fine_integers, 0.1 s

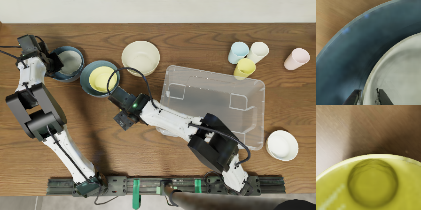R 282 142 56, 23 23 -95, 72 -70 1, 92. L 495 480 54, 44 12 -89, 48 -87 12, 13. Camera 25 40 904, 32 -1 -95, 0 -100 1
28218,14158,5586,-27475,-11673,-4662,9239,49508,47982,5412,29426,7971,7419,1349

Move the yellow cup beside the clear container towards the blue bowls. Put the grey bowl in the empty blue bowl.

28350,14235,7070,-27433,-11622,-4697,9302,48586,48770,4182,29568,8003,6843,1298
